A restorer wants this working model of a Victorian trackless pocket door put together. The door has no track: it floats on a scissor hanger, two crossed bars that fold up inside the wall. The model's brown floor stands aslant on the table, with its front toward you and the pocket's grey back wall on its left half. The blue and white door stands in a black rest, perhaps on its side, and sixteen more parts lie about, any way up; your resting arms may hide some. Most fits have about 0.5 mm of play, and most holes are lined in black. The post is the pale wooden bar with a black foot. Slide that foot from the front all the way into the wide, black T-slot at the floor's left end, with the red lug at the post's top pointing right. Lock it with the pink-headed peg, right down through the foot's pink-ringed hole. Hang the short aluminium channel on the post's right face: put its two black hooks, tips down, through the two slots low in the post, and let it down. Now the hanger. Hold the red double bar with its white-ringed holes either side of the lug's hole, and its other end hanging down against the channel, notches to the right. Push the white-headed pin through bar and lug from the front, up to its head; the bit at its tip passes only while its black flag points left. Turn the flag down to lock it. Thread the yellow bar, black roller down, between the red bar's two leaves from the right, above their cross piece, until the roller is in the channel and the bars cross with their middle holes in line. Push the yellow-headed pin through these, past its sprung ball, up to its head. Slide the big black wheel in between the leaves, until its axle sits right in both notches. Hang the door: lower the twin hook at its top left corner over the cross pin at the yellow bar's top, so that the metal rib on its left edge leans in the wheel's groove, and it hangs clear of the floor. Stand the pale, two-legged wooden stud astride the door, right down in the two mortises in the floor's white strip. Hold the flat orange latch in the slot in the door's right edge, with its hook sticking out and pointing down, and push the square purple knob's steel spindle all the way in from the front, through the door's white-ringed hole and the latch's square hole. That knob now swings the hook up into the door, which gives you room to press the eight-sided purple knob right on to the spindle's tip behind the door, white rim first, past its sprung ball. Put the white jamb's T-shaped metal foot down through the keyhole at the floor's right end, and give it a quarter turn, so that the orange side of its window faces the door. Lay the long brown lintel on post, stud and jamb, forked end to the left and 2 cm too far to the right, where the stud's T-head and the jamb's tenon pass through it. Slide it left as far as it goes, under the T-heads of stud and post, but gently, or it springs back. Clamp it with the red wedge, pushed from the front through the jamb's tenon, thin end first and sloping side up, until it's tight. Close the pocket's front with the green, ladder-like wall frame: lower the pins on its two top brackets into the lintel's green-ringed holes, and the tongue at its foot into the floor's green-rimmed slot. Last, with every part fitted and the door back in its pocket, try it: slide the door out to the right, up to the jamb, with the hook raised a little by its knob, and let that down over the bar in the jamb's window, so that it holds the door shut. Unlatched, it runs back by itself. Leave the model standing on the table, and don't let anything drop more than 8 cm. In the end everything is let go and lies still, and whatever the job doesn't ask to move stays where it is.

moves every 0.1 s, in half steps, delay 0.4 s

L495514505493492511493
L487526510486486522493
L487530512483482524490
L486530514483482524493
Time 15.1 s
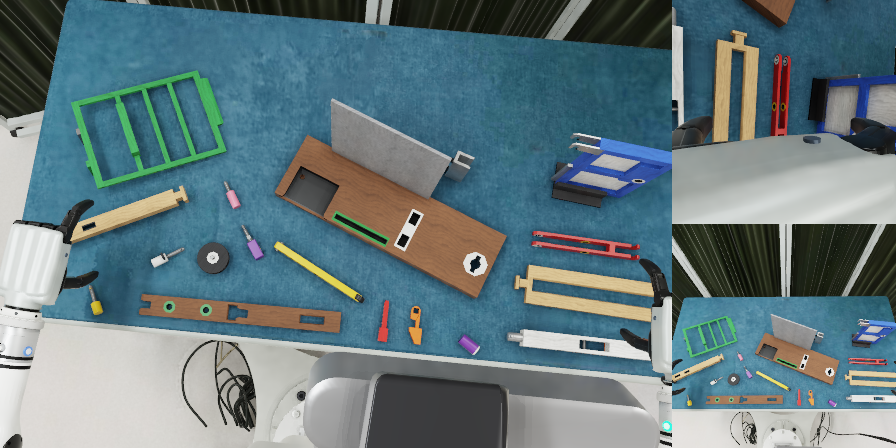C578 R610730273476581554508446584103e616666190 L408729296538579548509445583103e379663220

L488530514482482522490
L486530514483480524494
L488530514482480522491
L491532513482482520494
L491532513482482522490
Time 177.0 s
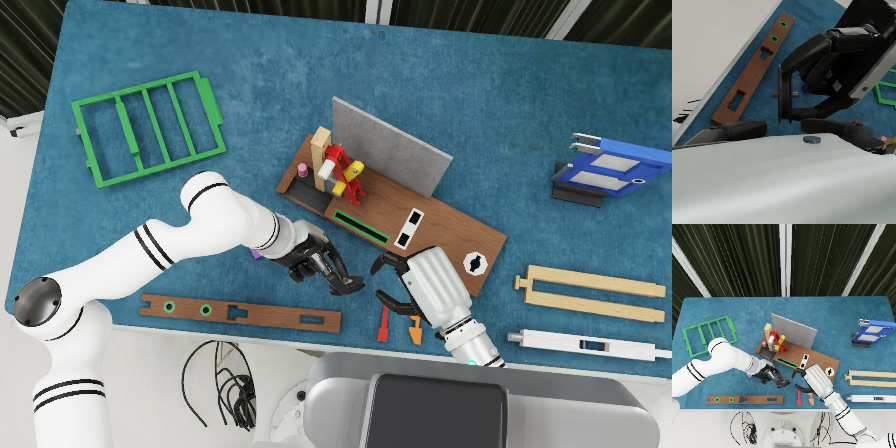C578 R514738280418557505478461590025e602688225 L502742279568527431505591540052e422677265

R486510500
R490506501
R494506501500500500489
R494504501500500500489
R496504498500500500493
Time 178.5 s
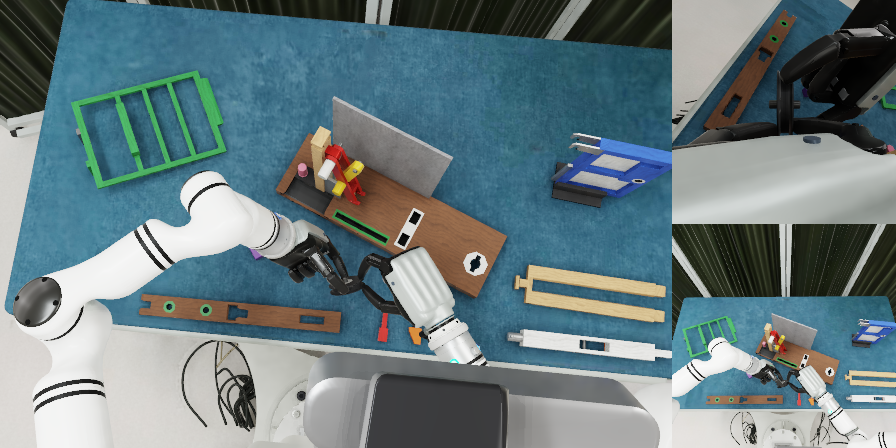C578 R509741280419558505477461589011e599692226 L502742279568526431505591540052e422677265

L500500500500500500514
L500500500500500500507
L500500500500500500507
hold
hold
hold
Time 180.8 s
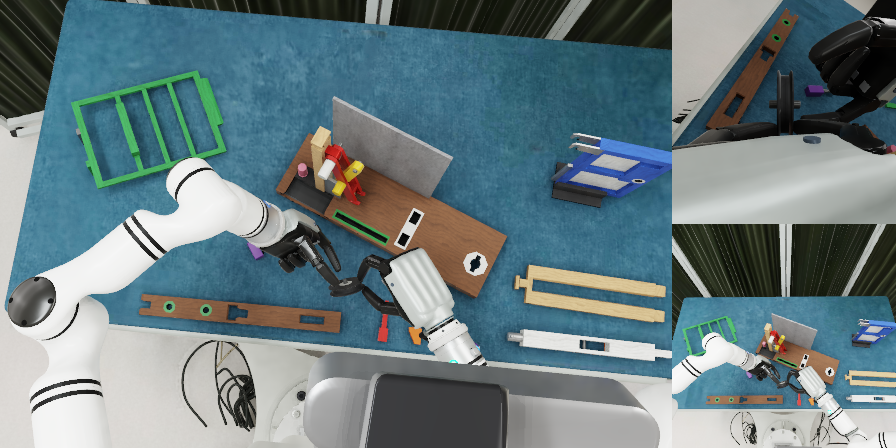C578 R509741280419558504477462589011e599692226 L498740284568526431505591540070e421676265

hold
R524500517492502499496 L495502507510496501500
R548502535486504500496 L491506513521494504500
R561504543485504496496 L488510518523494505500
R559508539481510492496 L484510522527494507500
R559506539477518491496 L483510524533492508500
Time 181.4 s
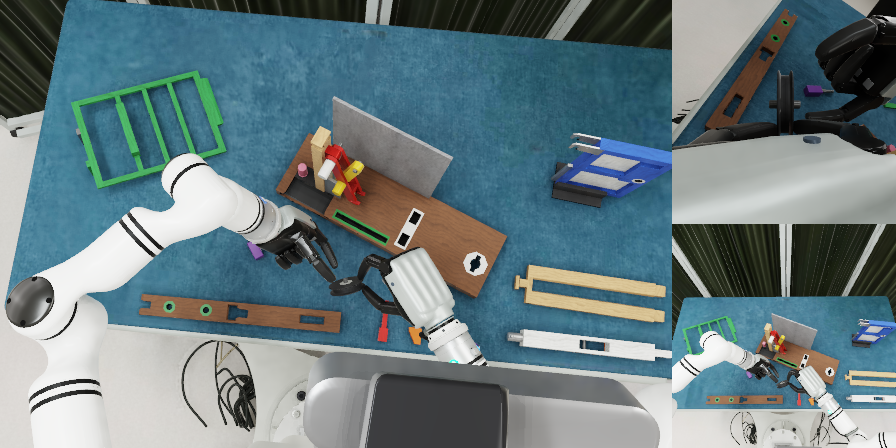C578 R510741281418558503478464590011e600690227 L498740285569528433505590542070e419675265

R545506537473522495496 L477512525537492510500
R535506538475522497496 L475512523537494510500
R517510542478526499496 L468512522536494512500
R506514548480528500496 L466514522536494514500
R489520548484530502496 L458516521534494518500
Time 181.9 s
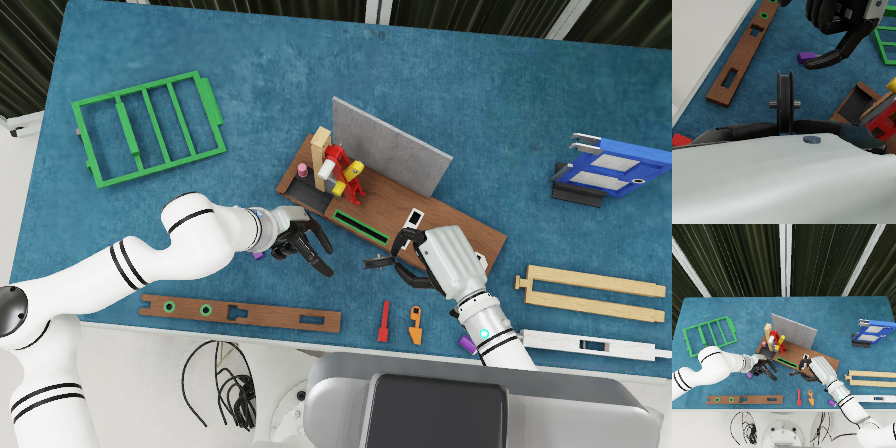C578 R525742291421561502488481598011e603678231 L495742290571547448496577564070e413674262

R485526544488532499496 L454516520532494518500
R482532538492534497496 L446518516531494521500
R482534534494534497496 L440520517531492523500
R481536528496532496496 L431520516529494523500
R483536526497532494496 L427518515527496525500
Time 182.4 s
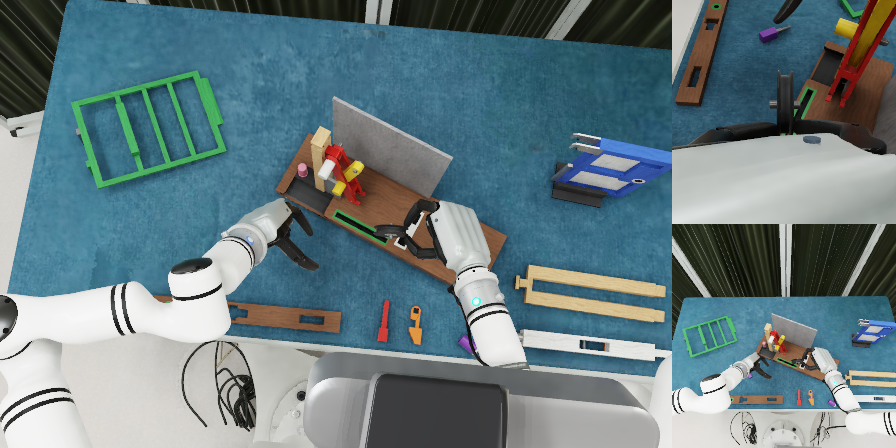C578 R527746303424564512513496599011e595678239 L487744295567568469484553583070e409676259

R488524514498520496496 L451512510516496516500
R487522512498518498496 L453510508514498514500
R492528519497524494496 L439510511518500518500
R487526512498520496496 L441510509516498518500
R488514501498510500496 L441506511518500516500
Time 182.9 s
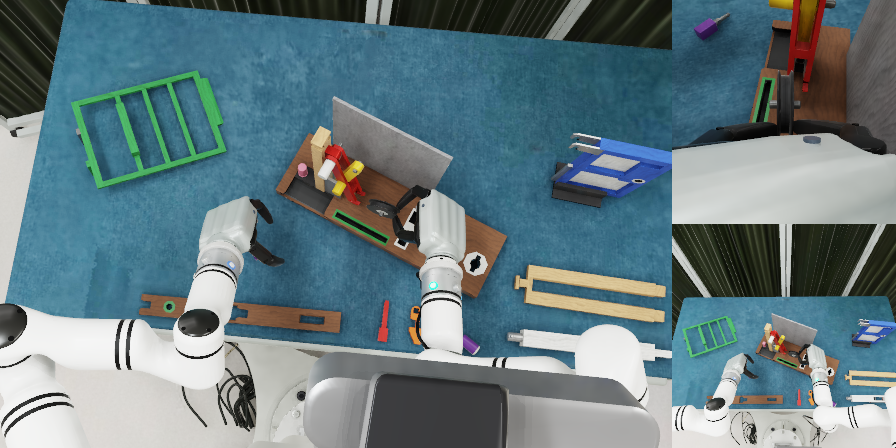C578 R523753310432567529538498592011e579690245 L472748299554584489473529592070e407680256

R496506498 L435504512520504516500
L435506510518502516500e472488483
Re493490509 L437498511518506514500e469482479
Re493488511 L431494514522510516500
L435494512520508512500
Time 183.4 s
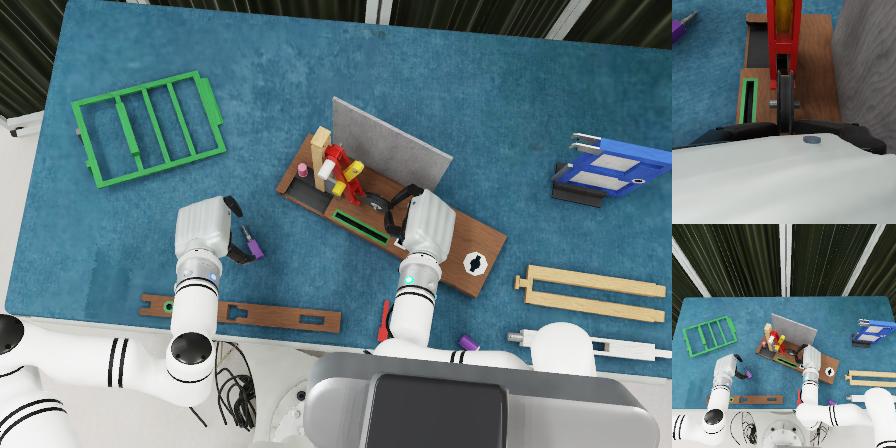C578 R522757313438569537550498587011e569695246 L458750301541591503471510595071e402681252

R504500502 L439492509519510510500
L433484512525514509500
L442488507519510508500
L446484502519514506500
Re493490509 L444474507527518503500
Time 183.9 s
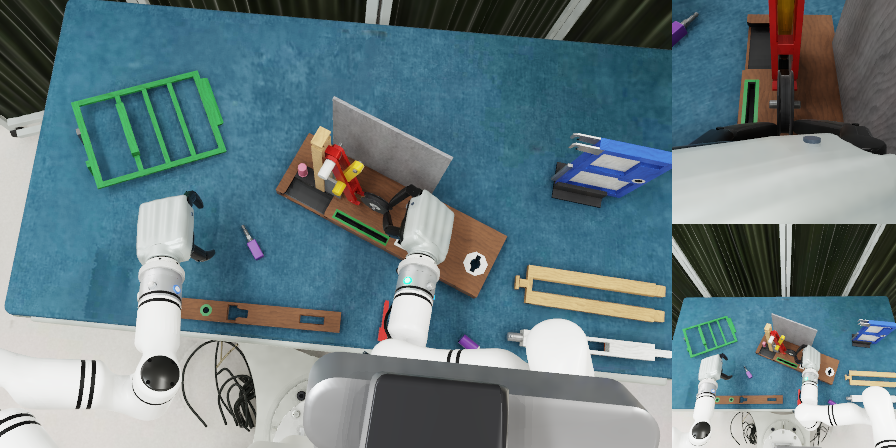C578 R522757313438569537550498587011e568694247 L444748304533593516478491597071e394677244

Re493488509 L450484502519512506500
L459482493519512504500
L451468494524518501500
L453482493517512506500
L460480485515510506500
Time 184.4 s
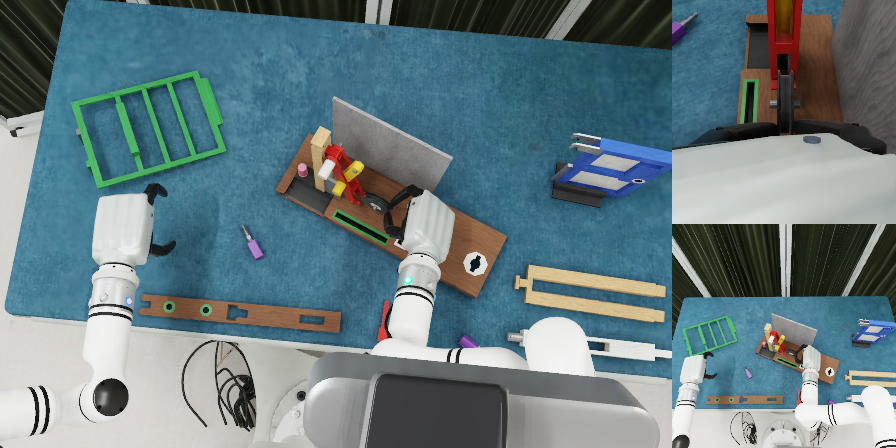C578 R522757313438569537550499587011e568693248 L429744307532590531489471595071e385671233

L457470477520512502500
L445472476521510506500
Re493490507 L459478477513510505500
Re491488509 L469480477508508503500
L471484479506506503500
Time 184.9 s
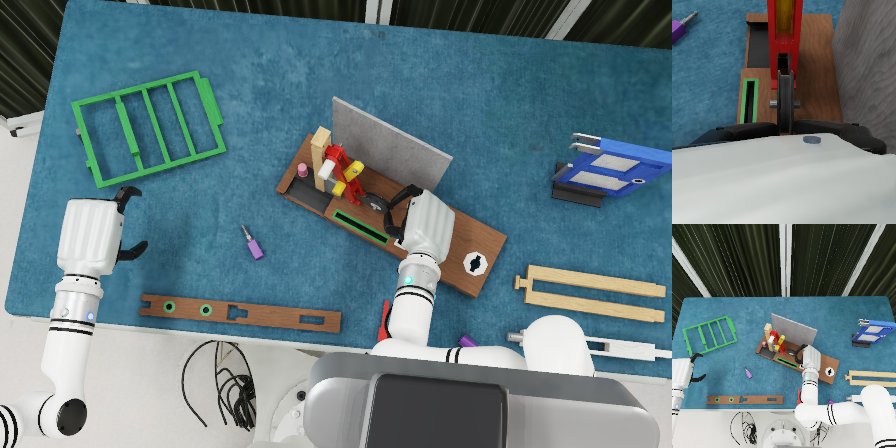C578 R522757313438569537550498587011e567692249 L419736304537583542499455589071e381668226

L480488480504504502500
L482490484504502502500
L486492488504502502500
L487494489
L489494489502502502500
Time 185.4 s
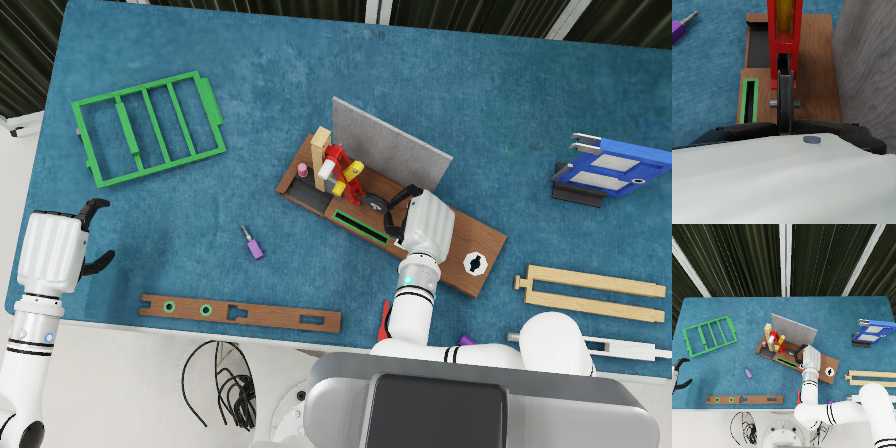C578 R522757313438569537550498587011e566691250 L412732300538580547506448585071e380666221

L487494489
L489494489502504502500
Re493490507 L491496493
Re493490507 L495498495
hold
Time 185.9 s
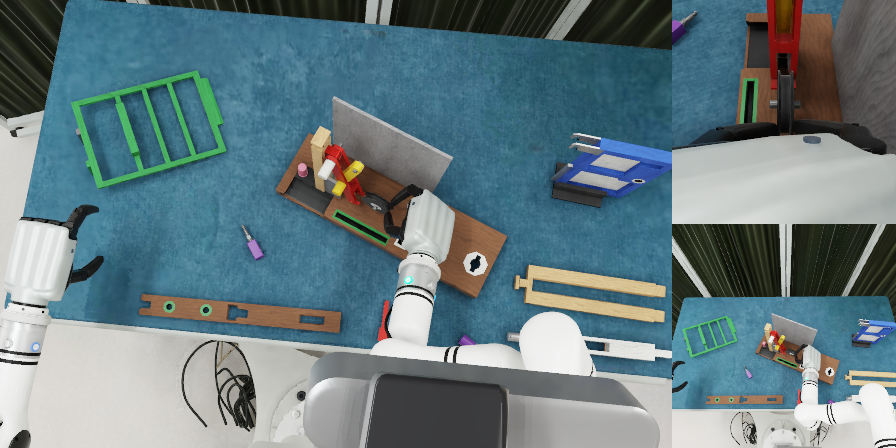C578 R522757313438569537550498587011e566690250 L409730297538579548507446584071e379665219

hold
hold
hold
hold
hold
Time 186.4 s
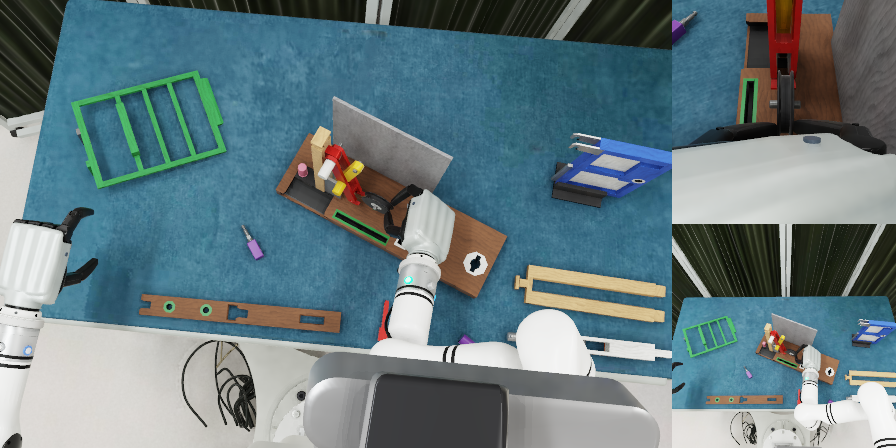C578 R522757313438569537550498587011e565689251 L408729296538579548509445583071e379664218

hold
R496500500
R492500501
R492502499
R494504497
R494504499
R490506501
R488508501
R486508502
R488506501e483494506
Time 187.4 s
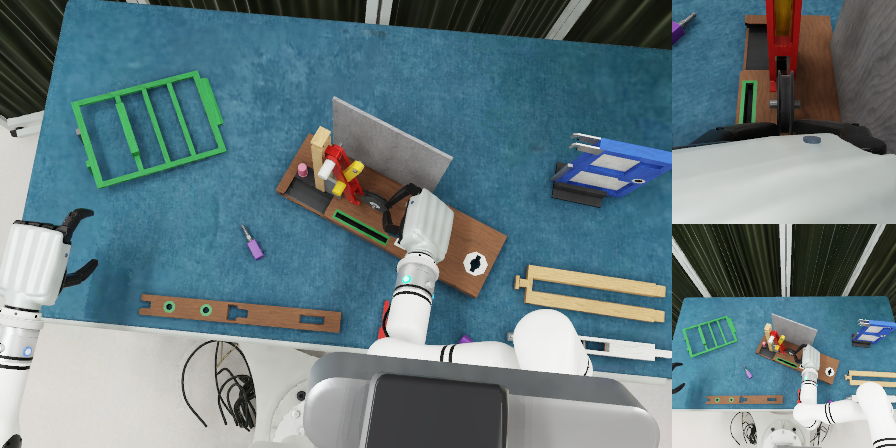C578 R522757314438569538550498586011e564689251 L408729296538579548509445583071e379664218

R488506499e483494506
R488506497
R487506495
R487506495
R485506494
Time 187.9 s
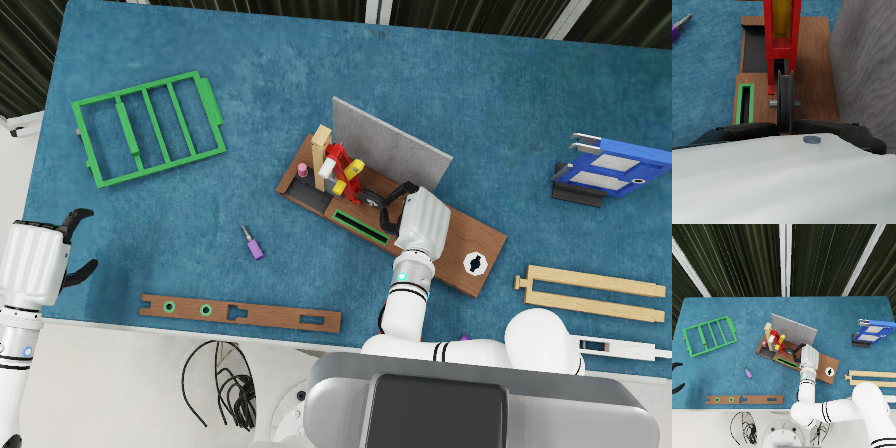C578 R521758315439569539551497586011e562689251 L408729296538579548509445583071e379664218

R485506494
R485506494
R487506493
R487506493
R485506494
R485506494
R485506494
R485506494
R487506493
R491504491496496500496
R495500489
R498498486
R505496487
R505498493
hold
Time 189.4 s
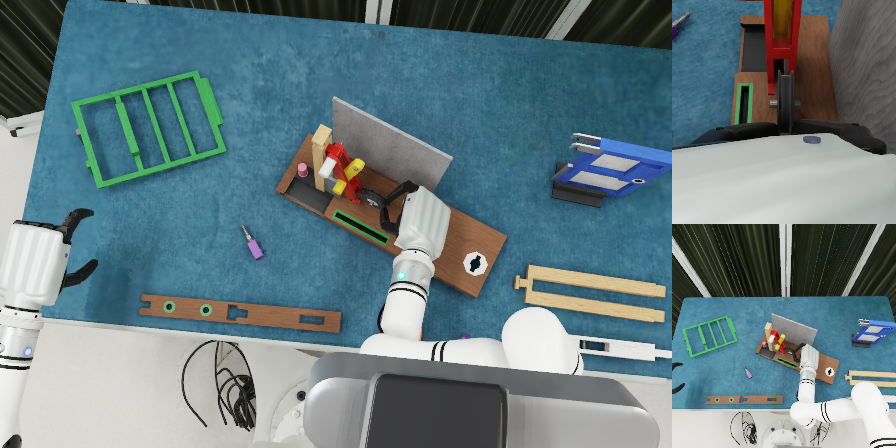C578 R520758314438570537550498587011e562688252 L408729296538579548509445583071e379664218

hold
hold
R498502500
R496504502500500502496
R492506503
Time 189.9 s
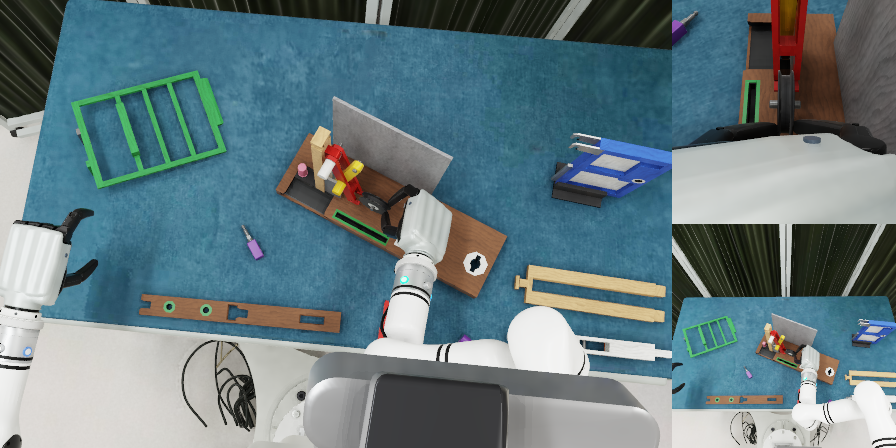C578 R521757313438570537550498587011e563688252 L408729296538579548509445583071e379664218

R490506501
R490506501
R490504503
R490506503
R490506503
R494504501
R496502498e491494505
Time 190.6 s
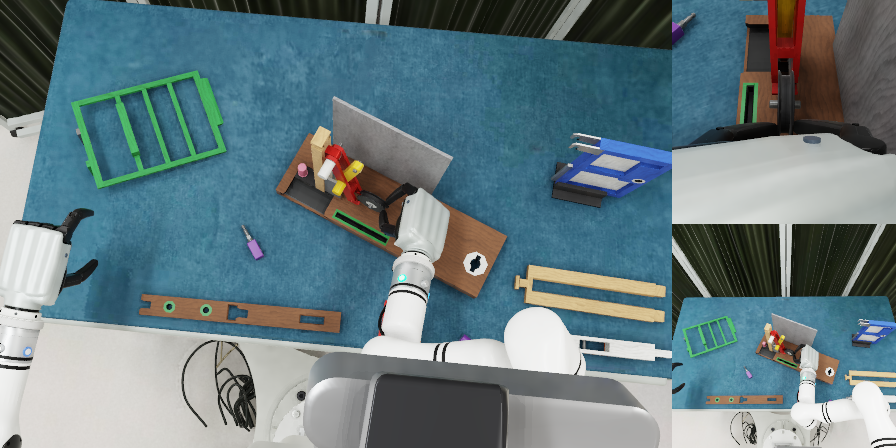C578 R520758314438569537550498587011e562689252 L408729296538579548509445583071e379664218

R498502498e491494505
hold
hold
hold
hold
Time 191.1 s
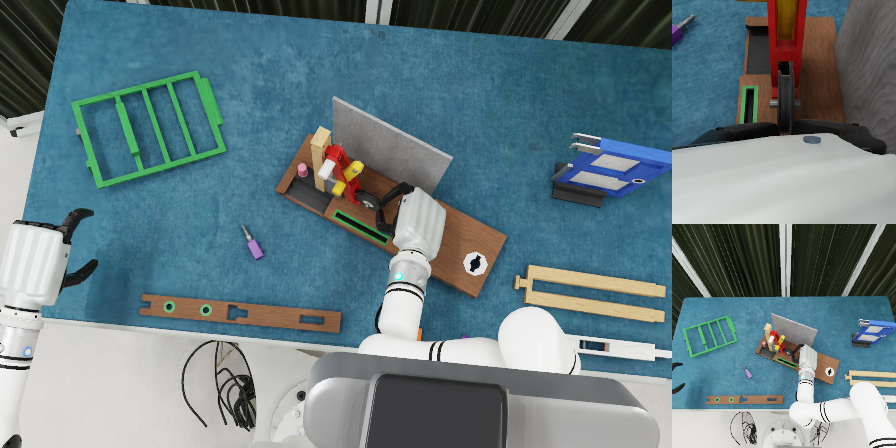C578 R519759314438569537550499587011e561689252 L408729296538579548509445583071e379664218

R494502503
R489504505
R484508504
R484510502
R486510502
R486508504
R486508504
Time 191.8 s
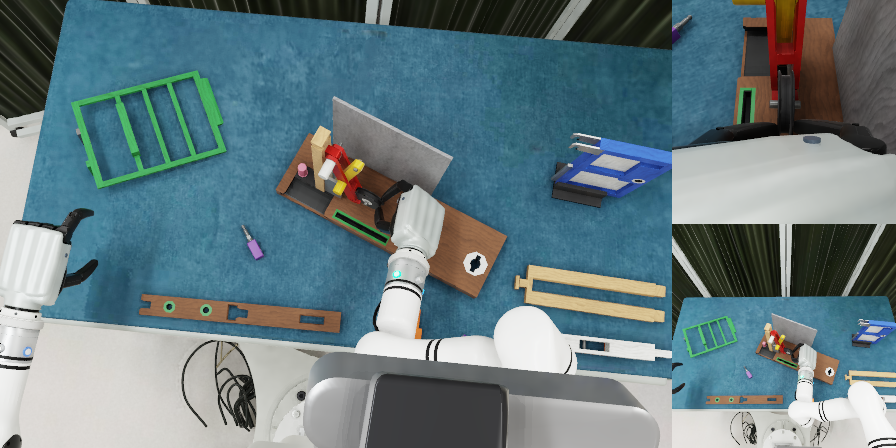C578 R518759316438569537550498587011e559688252 L408729296538579548509445583071e379664218

R488508501e478496503
R488508501e478494505
R490508501
R490506501
R490506501
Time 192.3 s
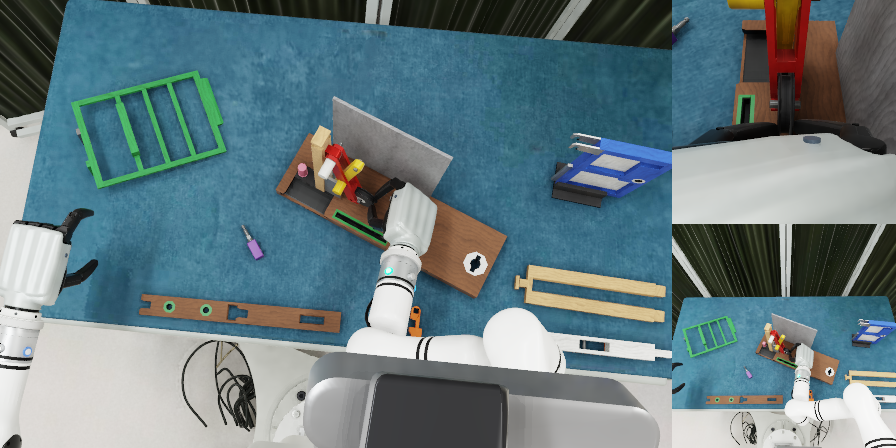C578 R515761317438569537550498586011e556689252 L408729296538579548509445583071e379664218

R492504501
R496502498
R498502498
R496502498
R496502498
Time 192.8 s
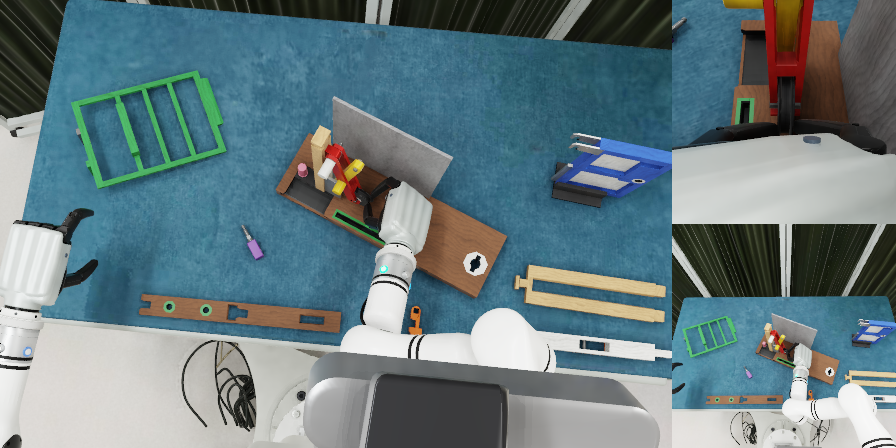C578 R514762318438569537550498587011e553689252 L408729296538579548509445583071e379664218

R498502496
R498500496
R498500496
R498500498
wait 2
R498502500
R496502502
